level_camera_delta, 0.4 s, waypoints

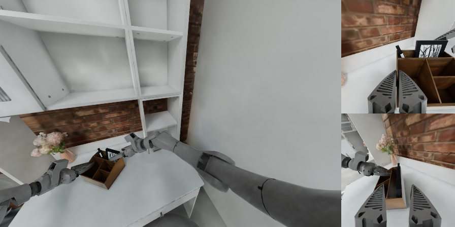R -362 574 438, -85 52 10, 26 25 93, 92. L -547 640 407, 24 53 81, 96 0 -28, 7. Base. Camera 716, 0 49 87, 100 -1 0

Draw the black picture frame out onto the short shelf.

R500500500499500500414 L500500500500499499493 B500500500
